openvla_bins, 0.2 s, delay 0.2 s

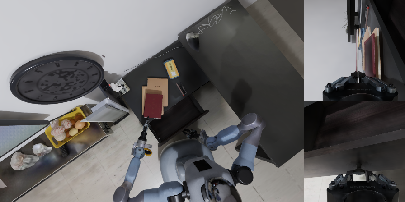R 294 273 1594, -60 -18 78, 74 -50 45, 30. L -31 133 1436, 24 -96 15, -1 15 99, 5. Camera 1518, -1 -12 -99

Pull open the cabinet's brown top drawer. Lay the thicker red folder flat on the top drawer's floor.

128 128 128 128 128 128 0 139 141 125 126 129 148 0
